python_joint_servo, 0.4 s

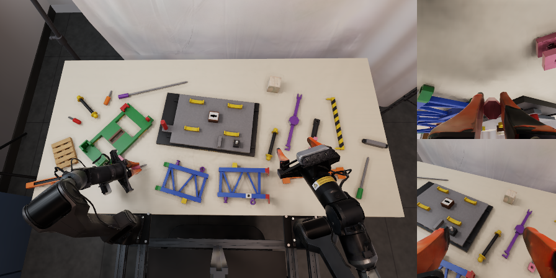R joints 17 35 -35 1 34 -1, 220 -227 290, 84 24 -49, 30 -95 4, 91. L joints 48 96 -24 -57 45 -28, 210 302 45, 33 -52 -79, 88 47 5, 15. Camera 2 -3 980, 33 3 -94, 2 -100 -3
right.servo_j([0.303, 0.608, -0.605, 0.024, 0.599, -0.021])
right.gripper.move(0.091)
left.servo_j([0.831, 1.683, -0.411, -1.002, 0.793, -0.493])
left.gripper.move(0.015)

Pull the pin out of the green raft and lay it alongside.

right.gripper.move(0.090)
left.servo_j([0.842, 1.715, -0.390, -1.044, 0.801, -0.488])
left.gripper.move(0.000)
